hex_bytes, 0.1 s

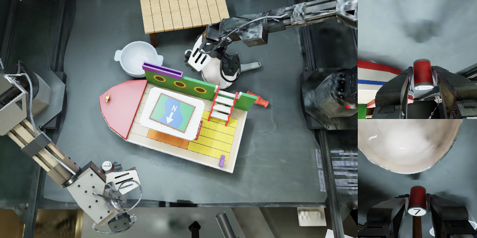R 44 771 447, -35 92 19, -54 -3 -84, 25. L -188 770 95, -21 86 46, -94 -5 -34, 25. Camera 825, 1 95 30, 100 -1 0

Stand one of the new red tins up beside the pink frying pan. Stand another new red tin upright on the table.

80E80483E80B7E87E5B6E8317FB83680C7F07F2C33
